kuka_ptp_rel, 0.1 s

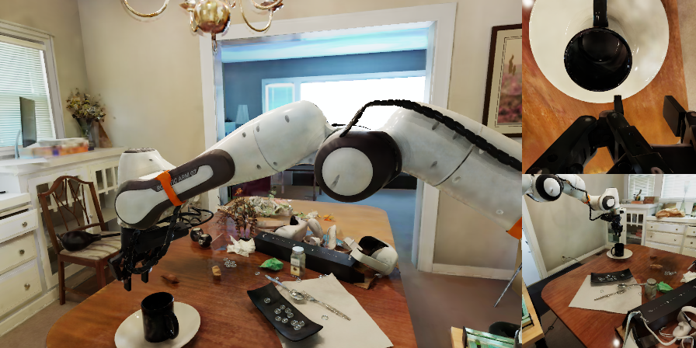R joints 7 60 -2 -54 0 124 14, 826 80 178, 16 -1 -99, 14 99 2, 44. Camera 223 552 592, 45 -87 -19, -89 -46 -1

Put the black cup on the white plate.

PTP_REL {A1 -0.07, A2 0.11, A3 0.03, A4 0.05, A5 0.03, A6 0.02, A7 -0.10}
GRIP(43.8)
